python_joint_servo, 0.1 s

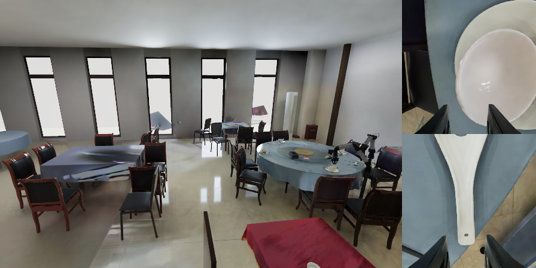R joints 66 104 53 -39 -7 116, 96 -136 -26, -12 4 -99, -76 -64 7, 32. L joints 12 127 100 -65 -29 -27, 391 570 49, -13 48 -87, 59 -67 -45, 33. Camera 17 3953 1235, 67 -69 -25, -72 -70 0
right.servo_j([1.151, 1.818, 0.919, -0.688, -0.122, 2.020])
right.gripper.move(0.032)
left.servo_j([0.215, 2.215, 1.753, -1.137, -0.514, -0.467])
left.gripper.move(0.033)

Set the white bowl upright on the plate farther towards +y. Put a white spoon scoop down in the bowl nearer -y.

right.servo_j([1.150, 1.815, 0.919, -0.692, -0.117, 2.019])
right.gripper.move(0.033)
left.servo_j([0.222, 2.213, 1.725, -1.112, -0.565, -0.478])
